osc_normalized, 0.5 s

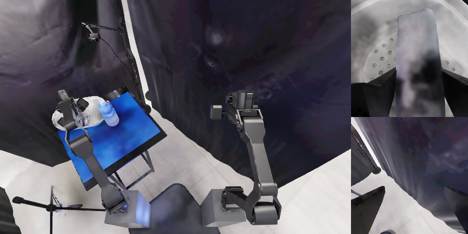R 349 -245 288, 76 1 -64, 0 -100 -2, 85. L 495 594 33, 35 38 -86, 84 -52 11, 48. Camera -128 -12 951, 55 0 -84, -1 -100 -1

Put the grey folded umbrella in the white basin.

[0.000, 0.000, 0.000, 0.000, 0.000, 0.000, -0.99, 0.007, 0.002, -0.017, -0.002, -0.003, -0.001, -0.74]
